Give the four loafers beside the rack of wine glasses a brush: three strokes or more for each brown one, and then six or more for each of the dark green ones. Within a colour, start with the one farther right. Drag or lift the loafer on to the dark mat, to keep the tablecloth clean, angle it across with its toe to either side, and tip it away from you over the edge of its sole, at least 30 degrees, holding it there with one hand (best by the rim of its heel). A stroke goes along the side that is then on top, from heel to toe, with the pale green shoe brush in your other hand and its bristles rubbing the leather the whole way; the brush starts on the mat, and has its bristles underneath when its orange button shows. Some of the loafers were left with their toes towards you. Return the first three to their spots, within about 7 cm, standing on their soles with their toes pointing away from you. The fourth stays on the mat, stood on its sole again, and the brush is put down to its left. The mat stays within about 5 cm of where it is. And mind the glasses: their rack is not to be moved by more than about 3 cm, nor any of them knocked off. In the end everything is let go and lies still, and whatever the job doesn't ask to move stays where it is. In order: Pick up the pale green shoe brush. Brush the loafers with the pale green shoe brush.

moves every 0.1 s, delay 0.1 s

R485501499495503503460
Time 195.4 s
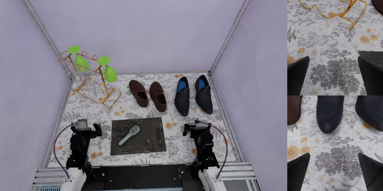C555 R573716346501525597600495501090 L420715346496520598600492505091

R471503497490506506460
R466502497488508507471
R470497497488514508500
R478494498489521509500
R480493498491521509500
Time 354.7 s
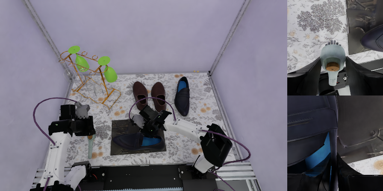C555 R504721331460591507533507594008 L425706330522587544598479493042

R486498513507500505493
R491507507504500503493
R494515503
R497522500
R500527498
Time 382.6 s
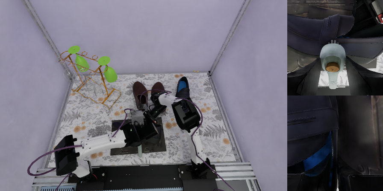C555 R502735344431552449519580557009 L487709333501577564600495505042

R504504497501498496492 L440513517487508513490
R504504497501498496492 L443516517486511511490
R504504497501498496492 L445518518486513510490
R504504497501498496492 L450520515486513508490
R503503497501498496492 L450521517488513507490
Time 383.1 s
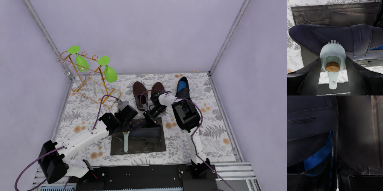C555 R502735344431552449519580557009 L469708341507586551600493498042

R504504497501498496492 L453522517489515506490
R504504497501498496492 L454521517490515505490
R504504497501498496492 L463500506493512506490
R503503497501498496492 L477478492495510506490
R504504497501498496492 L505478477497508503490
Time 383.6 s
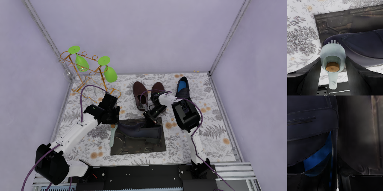C555 R502735344431552449519580557009 L453708347508591541599495490042

R504504497501498496492 L526481472501505500490
R503504497501498496492 L535494467502502499490
R504504497501498496492 L527502474
R504503497501499496492 L524507480502493500490
R504504497501498496492 L524509483503490500490
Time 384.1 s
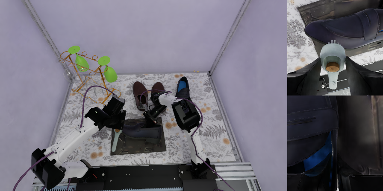C555 R502735344431552449519580557009 L466701337517589542598492479042

R504503497500498496492 L531509480505490500490
R504503497500498496492 L526510484505491500490
R503504497501498496492 L526512487505490500490
R503504498501498496492 L528515490506489499490
R503504498501499496492 L534518488507489499490
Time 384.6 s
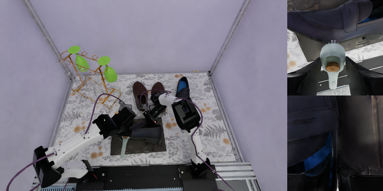C555 R502735344431552449519580557009 L476701329517587546598490482042

R503504497501499496492 L530518491506491500490
R503504497501499496492 L531520495507490499490
R504503497500499496492 L534519499508489499490
R504503497500499496492 L540520499510489498490
R504503497500499496492 L535516500509491498490
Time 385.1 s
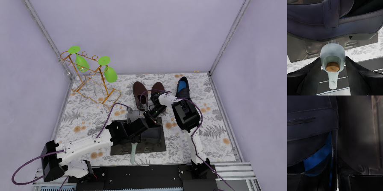C555 R502735344431552449519580557009 L490707322515585551599491486042

R504503497500499496492 L538508505510491495490
R504503497500498496492 L542501510512491494490
R504503497500498496492 L547499512513490494490
R504503497500499496492 L540502510512492496490
R503504498501499496492 L534504507510493497490
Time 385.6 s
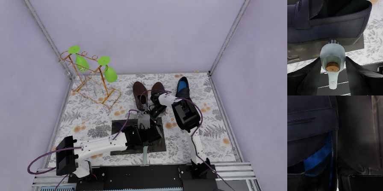C555 R502735343431552449519580557009 L505709322516580558599487490042

R503504498501499496492 L527502508510493497490
R504504497500499496492 L526500509510493497490
R504504497500499496492 L523501508509493497490
R504503497500499496492 L519503507508494498490
R504503497500499496492 L516503506508495499490
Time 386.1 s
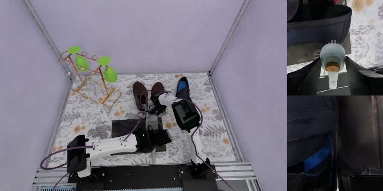C555 R502735343431552449519580557009 L513709323517576563599485492042

R504503497500499496492 L514503506508495499490
R504504497500499496492 L514503506507495499490
R504503497500499496492 L513504505507495499490
R504503497500499496492 L513504505507495500490
R504503497500499496492 L510505505506496500490
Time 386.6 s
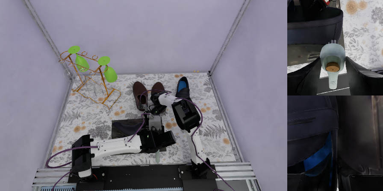C555 R502735343431552449519580557009 L517708323517574565598483494042

R504503497500499496492 L507505505506496501490
R504503497500499496492 L503505505505497501490
R504503497500499496492 L502504505505497501490
R504503497500499496492 L502505504505497501490
R504503497500499496492 L502505504505497501490
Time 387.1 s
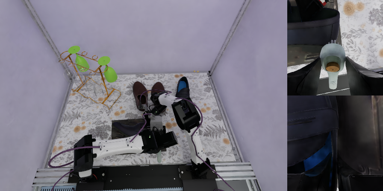C555 R502735343431552449519580557009 L519708323517573566598483494042

R504503497500499496492 L502505504504497501490
R504503497500499496492 L502503503503498501490
R504503497500499496492 L501501503
R504503497500499496492 L501498502
R504503497500499496492 L501497500
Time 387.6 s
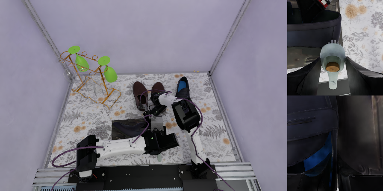C555 R502735343431552449519580557009 L519710324514571569599485496042

R504503497500499496492 L501498499
R504504497500499496492
R504503497500499496492
R504503497500499496492
R504503497500499496492
R504503497500499496492
R504503497500499496492
R504503497500499496492 L502513508
R504504497500499496492 L506525516
R504503497500499496492 L508532520
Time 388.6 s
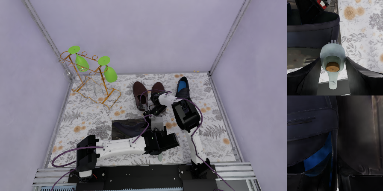C555 R502735343431552449519580557009 L521709325516569570598482496042

R504503497500499496492 L488532517500499507490
R504503497500499496492 L468525511500497513490
R504503497500499496492 L460514505500496514490
R504503497500499496492 L448510503501494518490
R504503497500499496492 L434510503501492522490
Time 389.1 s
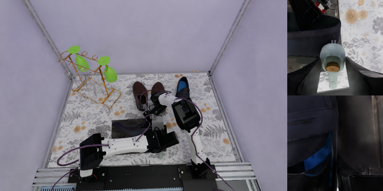C555 R502735343431552449519580557009 L521715329513569571599483498042

R504503497500499496492 L425510503502491526490
R504503497500499496492 L416509505501492527490
R504503497500499496492 L425509506501493525490
R504503497500499496492 L422506508500495524490
R504503497500499496492 L425503510500495521490
